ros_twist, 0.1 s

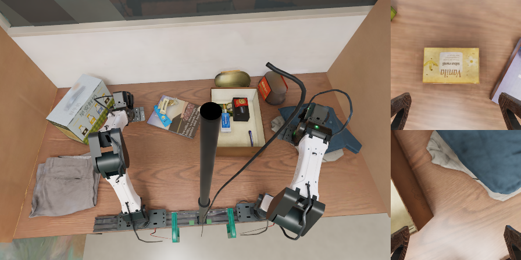R 249 -391 217, 35 -20 -91, -50 -87 0, 92. L 492 315 80, 51 6 -86, 8 -100 -2, 91. Camera -104 18 1007, 47 -2 -88, -6 -100 -2

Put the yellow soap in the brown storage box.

right_twist: {linear: {x: 0.000, y: 0.000, z: 0.000}, angular: {x: 0.00, y: 0.00, z: 0.00}}
right_gripper: {position: 0.093}
left_twist: {linear: {x: 0.011, y: 0.015, z: -0.018}, angular: {x: 0.00, y: -0.05, z: -0.01}}
left_gripper: {position: 0.092}
